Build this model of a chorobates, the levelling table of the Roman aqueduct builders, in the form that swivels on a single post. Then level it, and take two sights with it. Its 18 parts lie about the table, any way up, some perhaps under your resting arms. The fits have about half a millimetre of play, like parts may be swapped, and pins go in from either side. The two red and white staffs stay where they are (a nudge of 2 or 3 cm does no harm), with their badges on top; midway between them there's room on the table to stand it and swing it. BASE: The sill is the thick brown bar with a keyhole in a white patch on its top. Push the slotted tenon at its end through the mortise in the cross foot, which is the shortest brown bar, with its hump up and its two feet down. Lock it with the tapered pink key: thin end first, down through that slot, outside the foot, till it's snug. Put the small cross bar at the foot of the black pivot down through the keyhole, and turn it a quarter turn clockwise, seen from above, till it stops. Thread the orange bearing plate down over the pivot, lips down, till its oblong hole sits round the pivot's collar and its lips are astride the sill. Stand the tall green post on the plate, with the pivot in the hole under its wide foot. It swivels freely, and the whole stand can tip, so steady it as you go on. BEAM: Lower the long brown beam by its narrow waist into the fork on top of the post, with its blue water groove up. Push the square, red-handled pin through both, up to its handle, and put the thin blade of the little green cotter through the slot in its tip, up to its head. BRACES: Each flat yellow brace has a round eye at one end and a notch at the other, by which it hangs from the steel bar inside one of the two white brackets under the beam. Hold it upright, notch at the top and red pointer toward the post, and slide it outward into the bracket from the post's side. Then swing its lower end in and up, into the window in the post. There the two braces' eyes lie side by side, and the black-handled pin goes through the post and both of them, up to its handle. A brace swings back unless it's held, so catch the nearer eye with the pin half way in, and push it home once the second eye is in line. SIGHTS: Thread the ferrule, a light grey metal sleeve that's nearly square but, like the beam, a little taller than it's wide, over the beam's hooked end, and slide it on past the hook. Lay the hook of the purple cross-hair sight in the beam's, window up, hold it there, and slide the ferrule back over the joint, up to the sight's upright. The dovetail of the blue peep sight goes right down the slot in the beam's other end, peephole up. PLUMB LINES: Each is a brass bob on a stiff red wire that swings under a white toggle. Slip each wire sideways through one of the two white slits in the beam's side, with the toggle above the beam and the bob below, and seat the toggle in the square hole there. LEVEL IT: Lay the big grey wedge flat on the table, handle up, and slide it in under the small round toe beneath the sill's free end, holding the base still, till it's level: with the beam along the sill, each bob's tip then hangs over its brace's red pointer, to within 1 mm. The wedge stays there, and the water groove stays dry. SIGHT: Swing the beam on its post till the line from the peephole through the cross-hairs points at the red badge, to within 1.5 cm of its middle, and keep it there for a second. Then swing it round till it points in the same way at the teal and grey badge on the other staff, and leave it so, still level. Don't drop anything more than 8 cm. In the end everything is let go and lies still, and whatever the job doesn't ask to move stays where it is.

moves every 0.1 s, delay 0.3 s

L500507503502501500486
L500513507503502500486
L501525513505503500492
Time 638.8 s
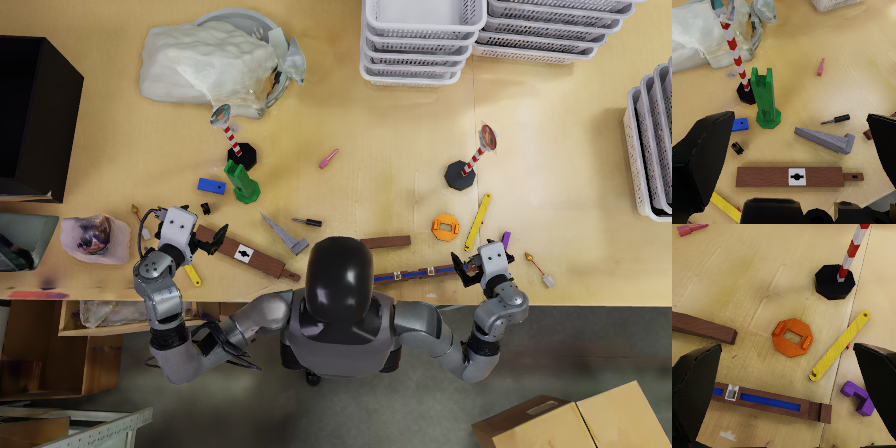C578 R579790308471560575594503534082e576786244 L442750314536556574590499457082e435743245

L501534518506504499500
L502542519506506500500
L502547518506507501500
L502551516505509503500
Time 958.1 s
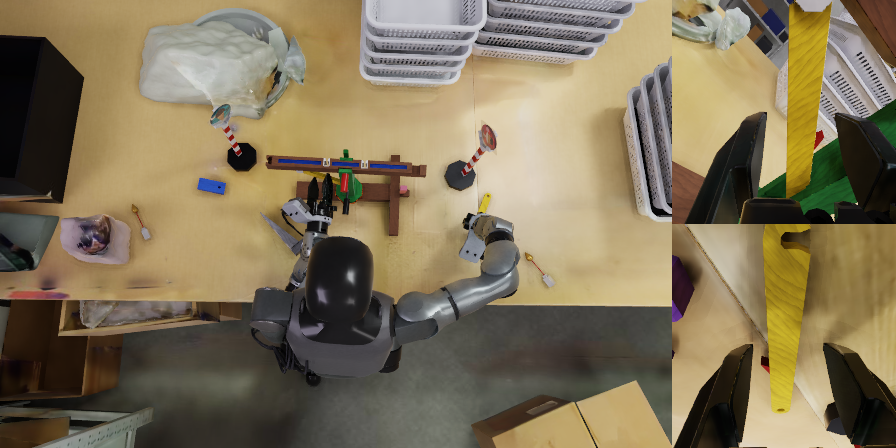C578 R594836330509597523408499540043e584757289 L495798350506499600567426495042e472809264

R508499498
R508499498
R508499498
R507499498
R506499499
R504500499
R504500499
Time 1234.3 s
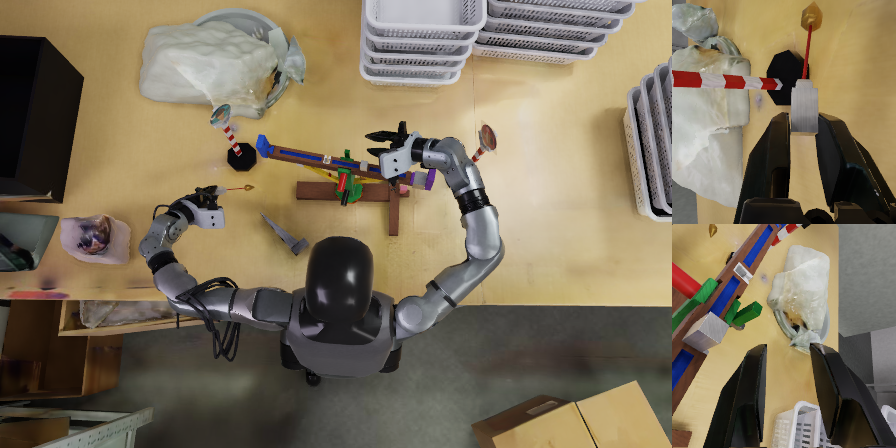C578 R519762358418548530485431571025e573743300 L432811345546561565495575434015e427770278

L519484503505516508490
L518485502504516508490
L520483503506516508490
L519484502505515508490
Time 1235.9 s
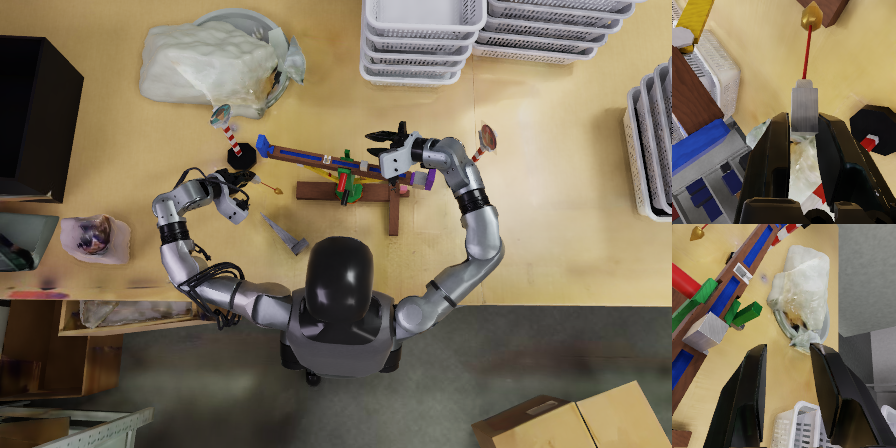C578 R519762358418548530485431570025e573743300 L456792348559568543436572474015e430765289

L520476496509512509490
L521475496509512510490
L520473497509511510490
L520473496509510510490
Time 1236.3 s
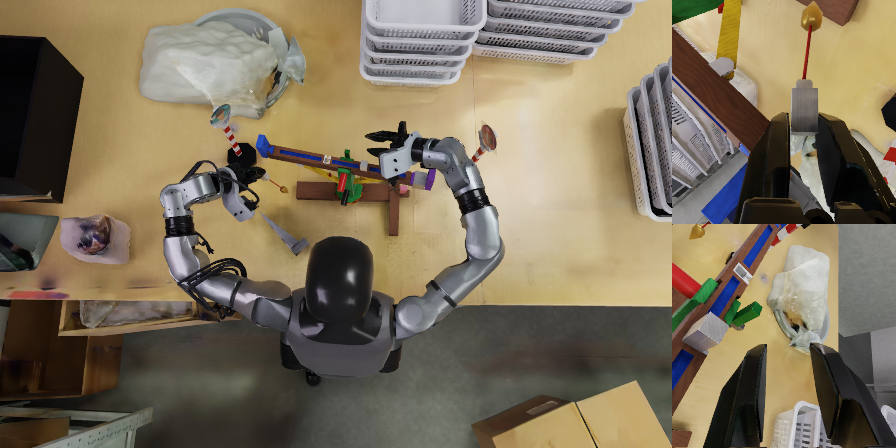C578 R519762358418548530485431570025e573743300 L463786348557571541425565490015e430763291

L520475495509509510490
L520474495509509510490
L520473494510509511490
L519472494510508511490
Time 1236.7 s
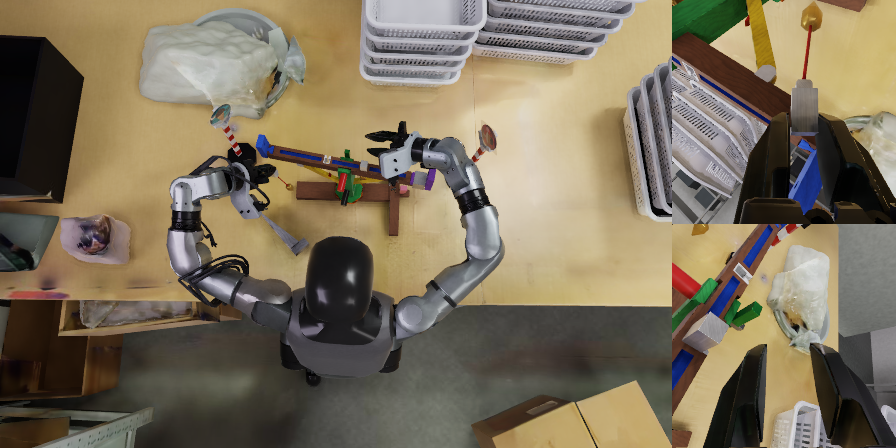C578 R519762358418548530485431570025e573743300 L469777347553574542417556506015e432759294

L518473493510506511490
L518472493510505511490
L516472493510505511490
L516471493510504511490e509477505
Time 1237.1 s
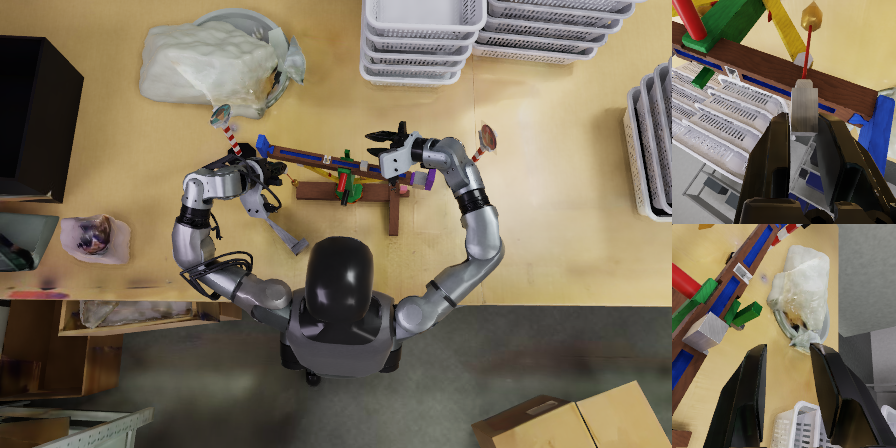C578 R519762358418548530485431570025e573743300 L476768346547575546412543521015e434756297

L515471493510503512490e509474503
L512474494510501512490
L511479494508500511490
L509481495508500509490
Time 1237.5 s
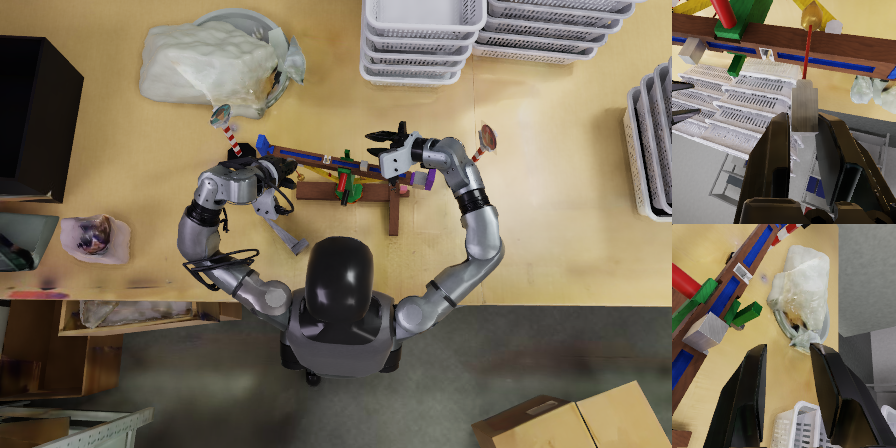C578 R519762358418548530485431570025e573743300 L482757344541574553409528531015e438750301

L507482495507499507490
L505486496505499506490
L505489497504500505490
L504492498503500504490
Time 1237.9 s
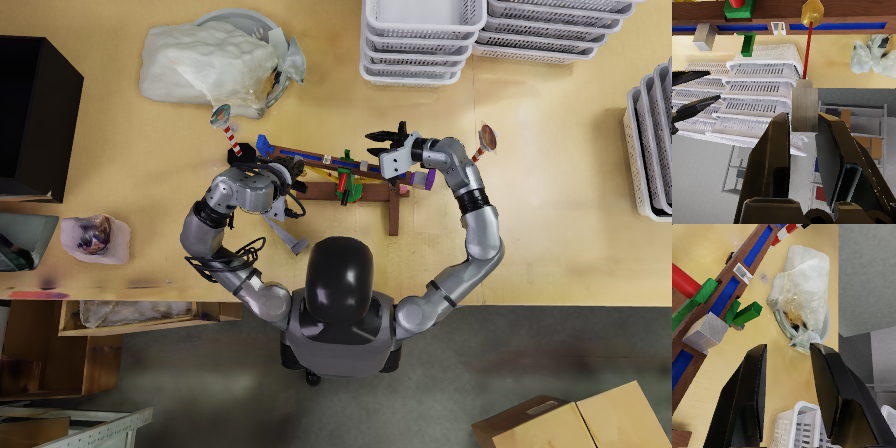C578 R519762358418548530485431570025e573743300 L486749343532572561407513533015e441743302

L502493499503499502490
L501493499
L501494499
L501495499e500491493
